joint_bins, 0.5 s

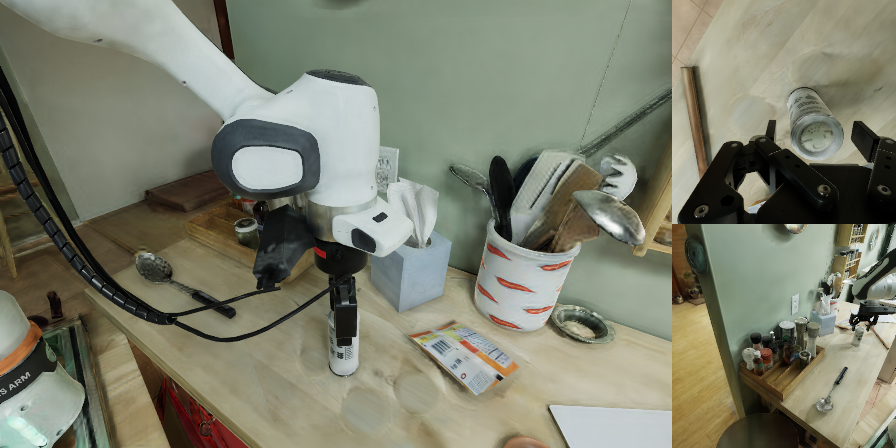R joints -16 1 -18 -136 2 138 -1, 409 -279 99, -1 0 -100, 59 81 0, 78. Camera 178 -556 478, 55 67 -50, 77 -64 -2

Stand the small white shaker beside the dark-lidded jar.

128 128 128 128 128 128 128 224
